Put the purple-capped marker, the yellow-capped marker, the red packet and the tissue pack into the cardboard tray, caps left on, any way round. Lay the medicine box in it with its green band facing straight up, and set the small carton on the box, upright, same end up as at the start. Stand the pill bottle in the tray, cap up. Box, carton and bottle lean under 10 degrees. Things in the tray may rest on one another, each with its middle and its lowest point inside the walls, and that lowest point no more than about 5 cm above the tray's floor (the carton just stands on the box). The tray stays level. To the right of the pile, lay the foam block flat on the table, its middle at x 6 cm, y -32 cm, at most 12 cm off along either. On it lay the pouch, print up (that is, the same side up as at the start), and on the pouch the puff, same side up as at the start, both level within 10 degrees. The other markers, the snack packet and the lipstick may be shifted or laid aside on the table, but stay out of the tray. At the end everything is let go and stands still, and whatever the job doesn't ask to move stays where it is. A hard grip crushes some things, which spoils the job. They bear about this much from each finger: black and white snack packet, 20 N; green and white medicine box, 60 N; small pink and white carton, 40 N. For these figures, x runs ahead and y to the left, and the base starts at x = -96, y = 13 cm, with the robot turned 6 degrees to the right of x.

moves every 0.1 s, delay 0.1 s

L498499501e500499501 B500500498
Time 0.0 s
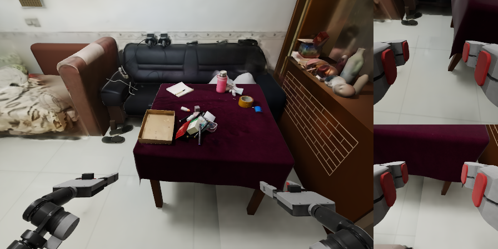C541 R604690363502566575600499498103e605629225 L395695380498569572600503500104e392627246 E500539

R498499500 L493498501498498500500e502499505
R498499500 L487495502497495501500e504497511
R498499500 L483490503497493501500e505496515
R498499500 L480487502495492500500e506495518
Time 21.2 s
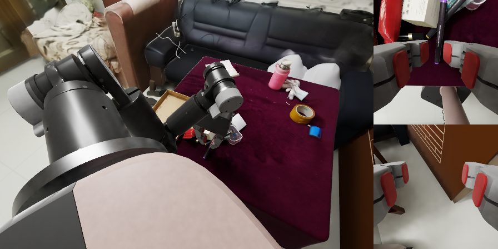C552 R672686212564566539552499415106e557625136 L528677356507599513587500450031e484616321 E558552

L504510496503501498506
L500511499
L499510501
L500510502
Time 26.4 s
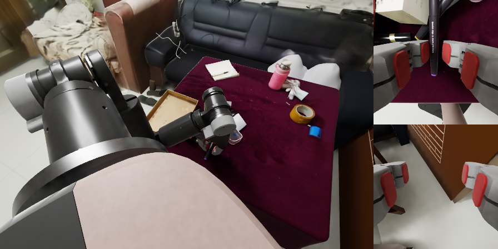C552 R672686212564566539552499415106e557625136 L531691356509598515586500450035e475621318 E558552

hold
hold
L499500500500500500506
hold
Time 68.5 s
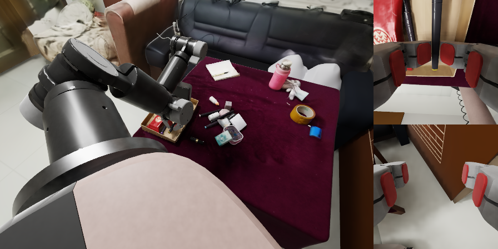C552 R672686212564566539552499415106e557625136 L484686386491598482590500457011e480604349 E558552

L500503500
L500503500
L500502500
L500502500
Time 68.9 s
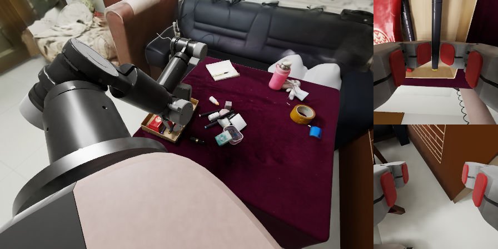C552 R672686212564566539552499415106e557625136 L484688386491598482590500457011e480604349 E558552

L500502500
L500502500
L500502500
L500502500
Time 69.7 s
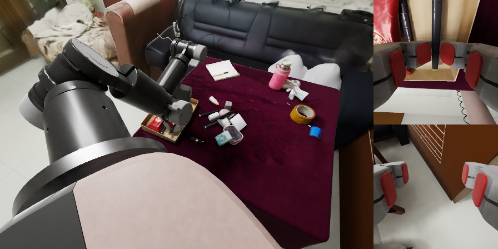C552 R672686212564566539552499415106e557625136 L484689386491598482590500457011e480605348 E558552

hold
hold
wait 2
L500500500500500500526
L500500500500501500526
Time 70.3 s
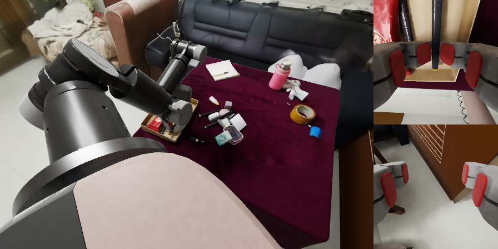C552 R672686212564566539552499415106e557625136 L484690386491598482590500457025e480605348 E558552

L500500500500501500509
hold
L500496500500500500505
L500493500
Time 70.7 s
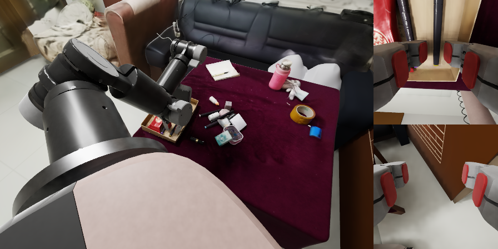C552 R672686212564566539552499415106e557625136 L484690385491598482590500457035e480605349 E558552

L501487501
L501481501500500500505
L508478500503507497500
L514477499506514494500
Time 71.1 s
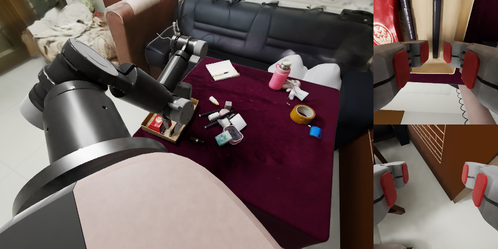C552 R672686212564566539552499415106e557625136 L485682386492598484589500454032e481604348 E558552

L516478497507515493505
L516478496507515493500
L510487498504509496500
L503497500
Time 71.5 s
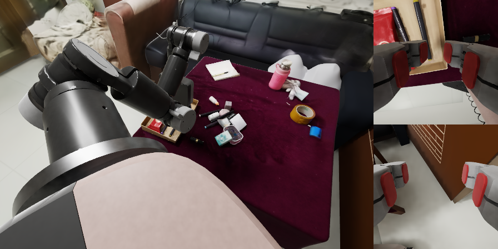C552 R672686212564566539552499415106e557625136 L491674384499600493578497437035e483606344 E558552

hold
L500500500501500500507
hold
hold
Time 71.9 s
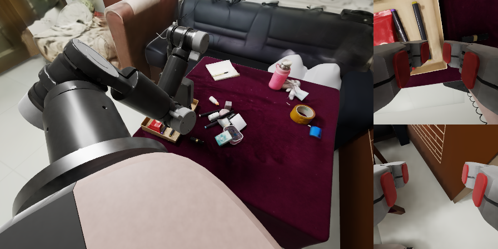C552 R672686212564566539552499415106e557625136 L491674384499600494578497437035e483606344 E558552

hold
hold
hold
hold
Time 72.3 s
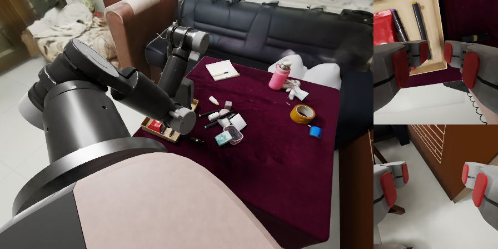C552 R672686212564566539552499415106e557625136 L491674384499600494578497437036e483606344 E558552

hold
L504502500500502499505e500501498
L514508501502508497500e501505491
L528515500505515494500e503510479
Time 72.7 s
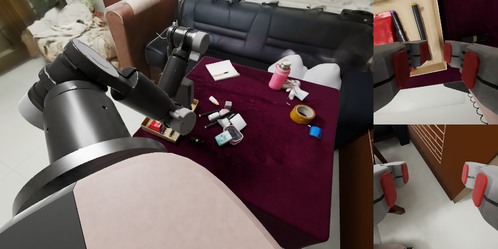C552 R672686212564566539552499415106e557625136 L494675385500600495574497433030e484607340 E558552

L541519496508521492507e504513469
L551519492509525490500e503515462
L557516487510527489500e502513459
L558511483511526488505e501511456
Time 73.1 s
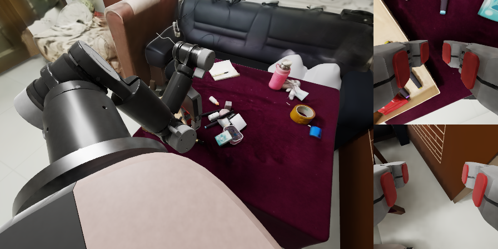C552 R672686212564566539552499415106e557625136 L515683383516599507545500411037e485612327 E558552

L558506480511524487500e500508455
L552500480510520488500e500504459
L542496483509515490500e500501466
L530494487507511492500e499500474
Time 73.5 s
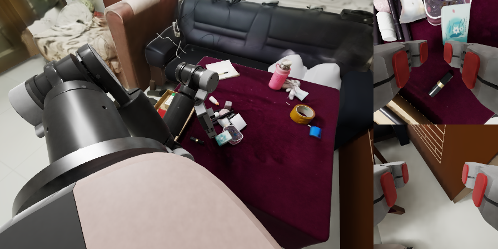C552 R672686212564566539552499415106e557625136 L537683377536592516517510402030e485615312 E558552

L517496491504506496500e500499485
L507499497e500499495
L502500499
L500500500500500500506
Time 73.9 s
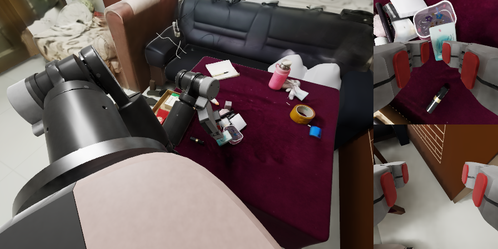C552 R672686212564566539552499415106e557625136 L542682375540590517512513402037e485615306 E558552

hold
hold
hold
hold
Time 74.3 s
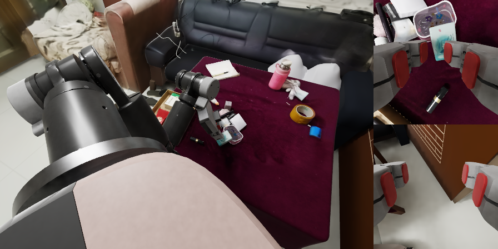C552 R672686212564566539552499415106e557625136 L542682375540590517512513402031e485615306 E558552

hold
hold
hold
L500500500500500500505
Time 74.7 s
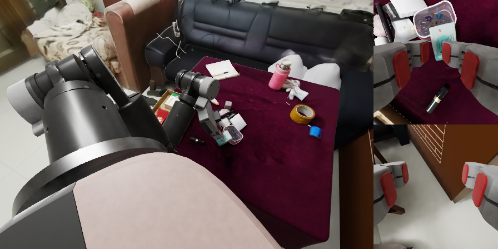C552 R672686212564566539552499415106e557625136 L542682375540590517511513402037e485615306 E558552

hold
hold
L500500500500500500506
hold
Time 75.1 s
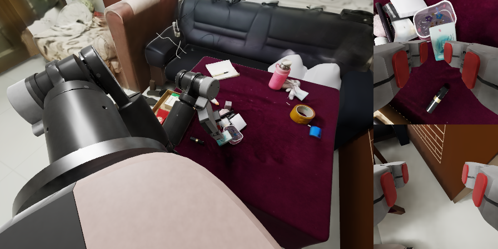C552 R672686212564566539552499415106e557625136 L542682375540590517511513402031e485615306 E558552

hold
hold
hold
hold
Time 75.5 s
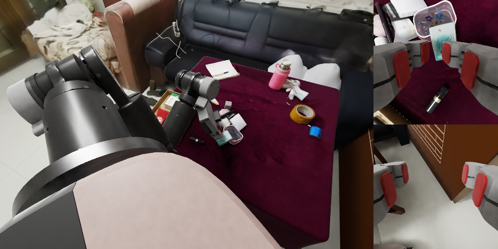C552 R672686212564566539552499415106e557625136 L542682375540590517511513402036e485615306 E558552

hold
hold
L500500500500500500506
hold
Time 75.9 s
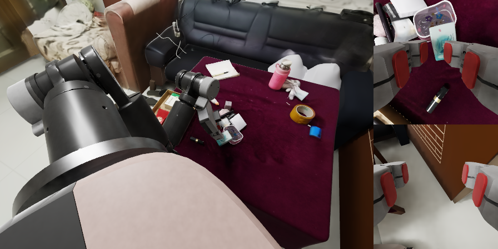C552 R672686212564566539552499415106e557625136 L542682375540590517511513402033e485615306 E558552

hold
L500500500500500500506
hold
hold
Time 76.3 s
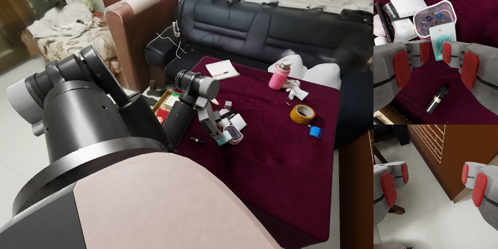C552 R672686212564566539552499415106e557625136 L542682375540590517512513402034e485615306 E558552

hold
hold
hold
hold
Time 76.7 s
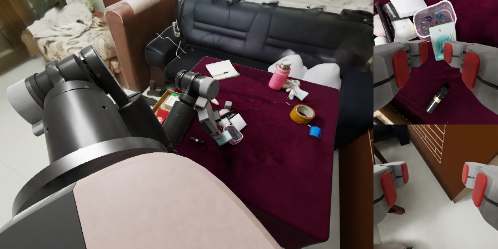C552 R672686212564566539552499415106e557625136 L542682375540590517512513402035e485615306 E558552

hold
L500499500500500500507
hold
hold
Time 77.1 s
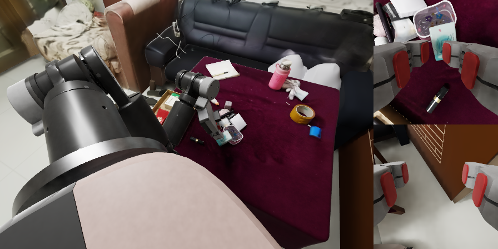C552 R672686212564566539552499415106e557625136 L542682375540590517512513402035e485615306 E558552

hold
hold
L500500500500500500505
hold
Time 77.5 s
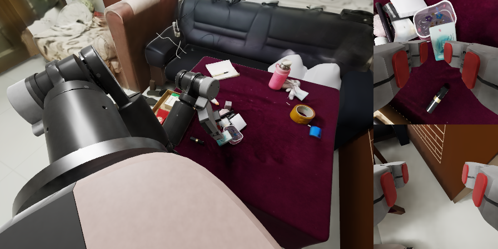C552 R672686212564566539552499415106e557625136 L542682375540590517512513402035e485615306 E558552

hold
L500500500500500500505
hold
hold
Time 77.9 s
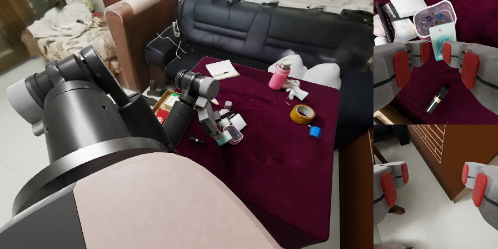C552 R672686212564566539552499415106e557625136 L542682375540590517512513402034e485615306 E558552

hold
hold
L500500500500500500505
hold
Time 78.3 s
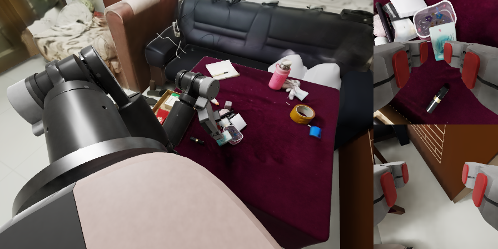C552 R672686212564566539552499415106e557625136 L542682375540590517512513402035e485615306 E558552

hold
L500500500500500500507
hold
hold
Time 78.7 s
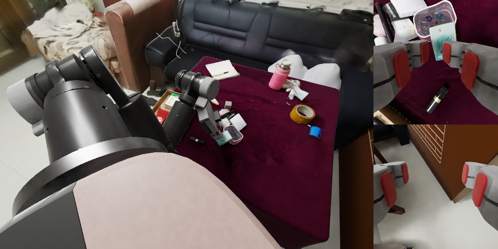C552 R672686212564566539552499415106e557625136 L542682375540590517512513402035e485615306 E558552

hold
L502501495496494499535
L504502491492488499539
L502501494495492499512
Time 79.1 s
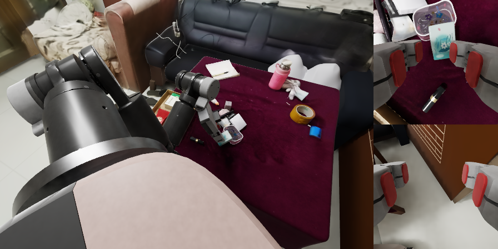C552 R672686212564566539552499415106e557625136 L542682373539591515521507402071e485614306 E558552

L503500494496492499500e491506503
L503502492494489500500e490508505
L501502494496493500500
L502504498498497499500
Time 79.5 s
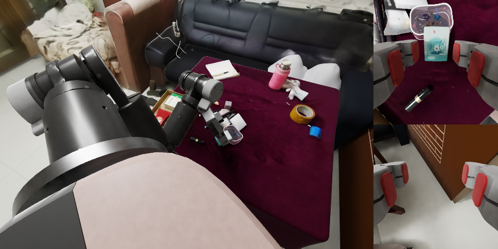C552 R672686212564566539552499415106e557625136 L544682370539591514533501406070e484615306 E558552

L502506500
L502506501e485509511
L502506501e483511513
L500506501
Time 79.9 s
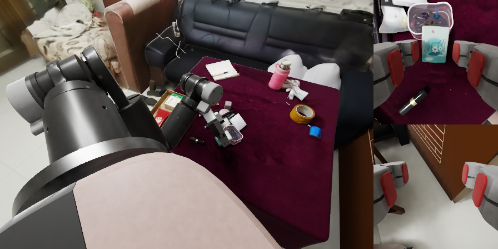C552 R672686212564566539552499415106e557625136 L545685370539591514534499406070e482617308 E558552

L500505502
L502504501
L502504501e488506510
L501503500e486507512
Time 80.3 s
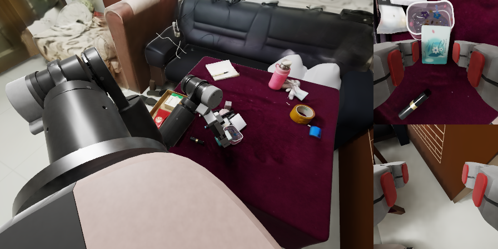C552 R672686212564566539552499415106e557625136 L546687370539591513534499406070e479618309 E558552

L499504501
L501503501
L501502500
L501502500
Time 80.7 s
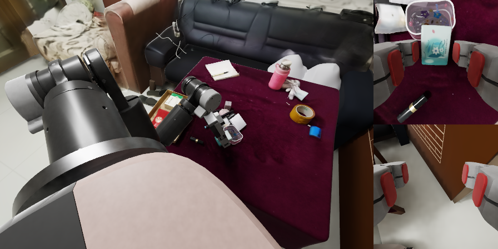C552 R672686212564566539552499415106e557625136 L546688371539591514534500406070e476620312 E558552

L501503500e492504508
L501502501e490504509
L500502501
L500502501
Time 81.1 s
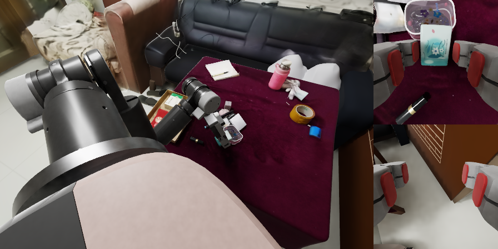C552 R672686212564566539552499415106e557625136 L547689371539591514534500406070e474621314 E558552

L500502500
L501502500
L501503500
L501503500e494502506
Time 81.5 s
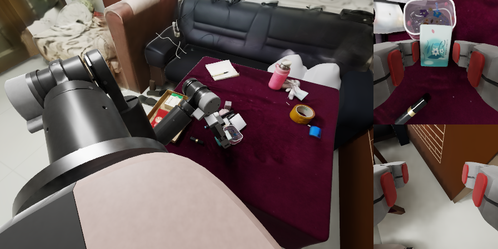C552 R672686212564566539552499415106e557625136 L547689371540591514533500406070e473621314 E558552

L500502501e494502507
hold
hold
hold
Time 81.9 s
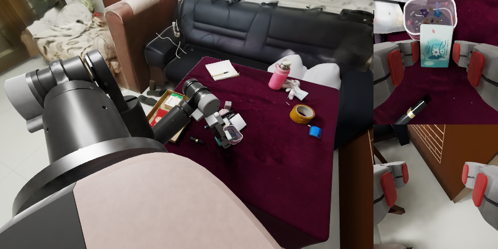C552 R672686212564566539552499415106e557625136 L547690371539591514534499406070e472621315 E558552

hold
L500500500500500500471
L500500500500501500471
hold
hold
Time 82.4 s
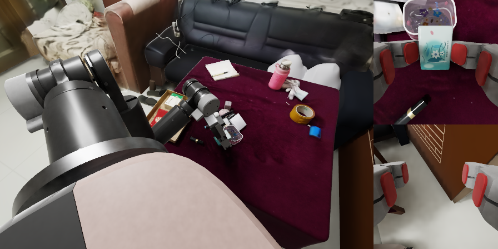C552 R672686212564566539552499415106e557625136 L547690371540591513533499406035e472622316 E558552

L501500500500500500506
hold
hold
hold
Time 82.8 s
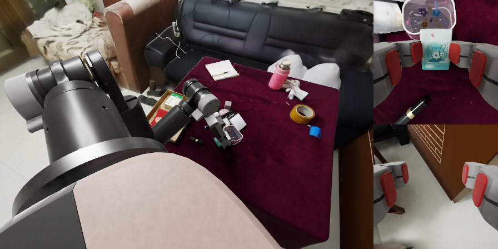C552 R672686212564566539552499415106e557625136 L547690371539591513533499406039e472622316 E558552

hold
hold
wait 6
L500497500
L500495500
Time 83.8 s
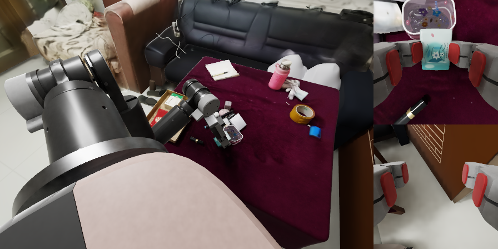C552 R672686212564566539552499415106e557625136 L547690371539591513533499406040e472621316 E558552

L500488500
L500481500
L493473503500504506500
L483470506499509513500
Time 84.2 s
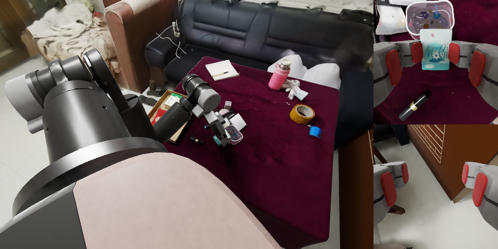C552 R672686212564566539552499415106e557625136 L544684370535593511531500405040e477618321 E558552

L482466509499511514500
L482466509499510514500
L483466509499510514500
L482466509499511514500
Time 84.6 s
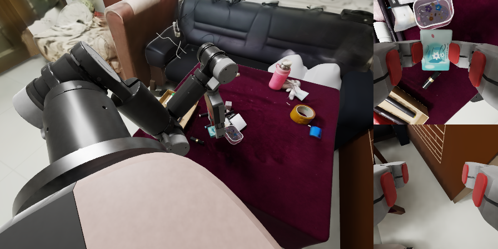C552 R672686212564566539552499415106e557625136 L536670373515599504514502401040e488609335 E558552

L491480506500506508500
L500494503
hold
hold
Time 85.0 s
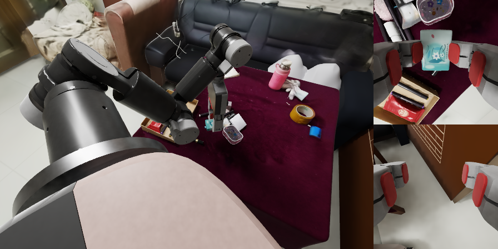C552 R672686212564566539552499415106e557625136 L534664375508600504508503400040e493602341 E558552

hold
L493504503e496502502
L475513509499502502500e487508505
L453524516498504506500e477512509
L435530522498504508500e468515511
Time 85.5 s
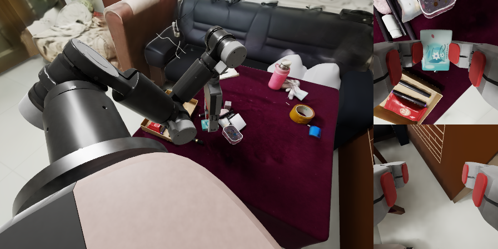C552 R672686212564566539552499415106e557625136 L524670378504600503505502400040e487605342 E558552

L424529524498504508500e462516511
L420524524499505508500e460514509
L426518522500505507500e463511508
L441511517500504505500e471507506
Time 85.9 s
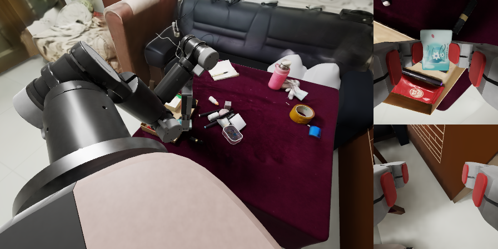C552 R672686212564566539552499415106e557625136 L492681388493600501496501400040e474610346 E558552

L462505510500502504500e481503504
L485502504e493501502
L498501501
hold
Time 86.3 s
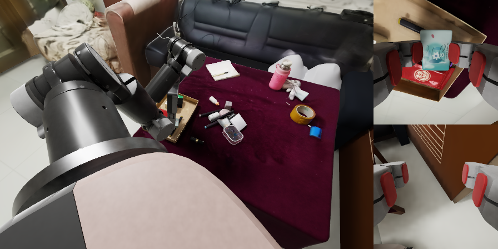C552 R672686212564566539552499415106e557625136 L482682391490599501494501400040e467612347 E558552

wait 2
L500505500e498502498
L500514499e495505494
L500516498e495505494
L500508498e497503497
